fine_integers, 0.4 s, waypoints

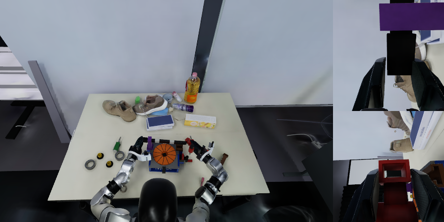R 411 -145 161, 74 68 0, -2 2 -100, 33. L 411 128 160, 96 -26 -1, -1 0 -100, 26. Camera -84 -17 987, 66 2 -75, 7 -100 3
41058,-14483,16073,-14649,6691,-6234,3329,41060,12798,16024,-10793,14155,-13955,2585

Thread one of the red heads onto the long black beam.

40820,-13325,16574,-14894,6408,-6374,0,40961,12503,15947,-10720,14202,-13998,0
